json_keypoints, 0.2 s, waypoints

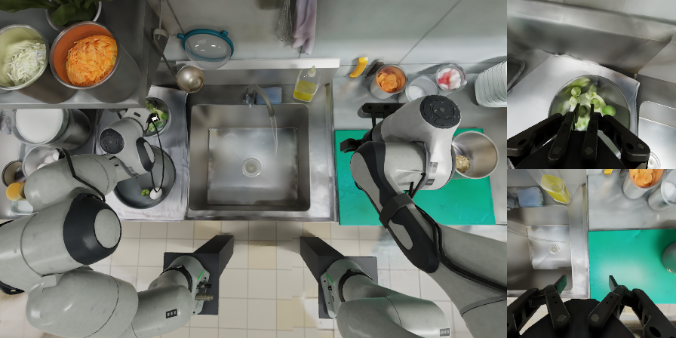R 456 -302 240, 0 1 -100, 0 -100 -1, 88. L 628 482 72, 50 13 -85, 27 -96 1, 25. Camera 299 0 1018, 12 5 -99, 1 -100 -5
{"right": {"points": [455.9, -302.8, 360.5, 456.2, -248.2, 240.8, 456.0, -356.0, 240.2]}, "left": {"points": [567.6, 466.0, 174.4, 634.2, 459.9, 72.1, 622.1, 503.7, 71.8]}}

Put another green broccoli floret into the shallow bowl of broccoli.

{"right": {"points": [456.0, -302.8, 360.5, 456.2, -248.2, 240.8, 456.0, -356.0, 240.2]}, "left": {"points": [564.1, 464.9, 173.8, 627.3, 467.0, 70.9, 620.0, 494.1, 70.8]}}
